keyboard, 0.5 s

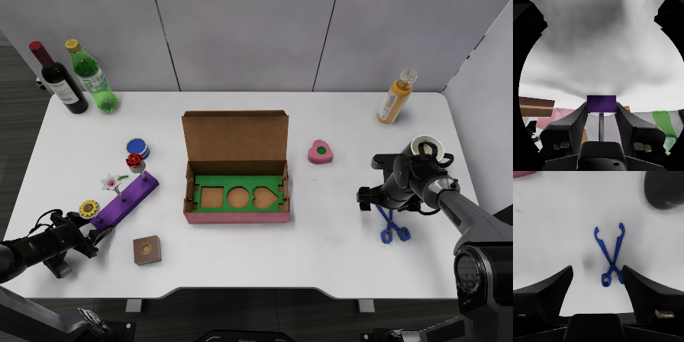R 301 786 307, 3 100 7, 100 -3 -4, 81. L -382 830 276, 46 67 58, -77 -2 64, 46. Camera 853, 0 89 45, 100 0 0

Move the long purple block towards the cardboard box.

R> d22 s30 k2 q5 L> x45
